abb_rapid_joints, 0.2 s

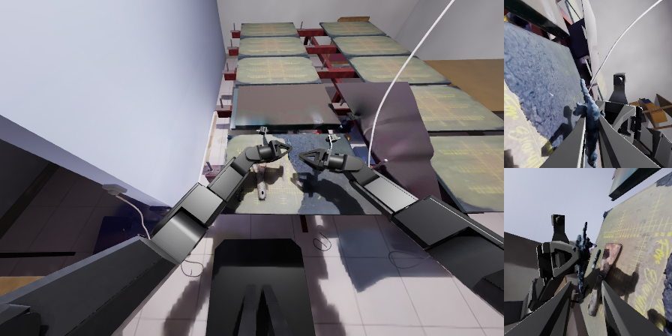R joints -16 38 35 -74 -107 31 42, 540 -171 117, 39 91 -15, 32 -29 -90, 34. L joints 24 -2 -36 67 81 -13 -37, 574 -122 124, 31 -94 -15, -34 -26 90, 12. Torso joints 16. Base. Camera 217 23 573, 52 1 -86, -1 -100 -2
T_ROB_R: MoveAbsJ [-15.6,37.9,35.4,-73.6,-107.2,30.9,41.5], vmax, fine, tool0;
T_ROB_R: g_MoveTo 33.5;
T_ROB_L: MoveAbsJ [23.6,-1.8,-36.4,66.7,80.6,-13.1,-37.5], vmax, fine, tool0;
T_ROB_L: g_MoveTo 12.3;
Set_torso [16.1];
Set_base [0.0,0.0,0.0];

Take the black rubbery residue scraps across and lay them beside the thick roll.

T_ROB_R: MoveAbsJ [-14.4,39.8,35.3,-79.5,-100.9,22.0,36.0], vmax, fine, tool0;
T_ROB_R: g_MoveTo 39.0;
T_ROB_L: MoveAbsJ [23.2,-4.4,-36.1,69.5,80.8,-6.8,-40.6], vmax, fine, tool0;
T_ROB_L: g_MoveTo 6.4;
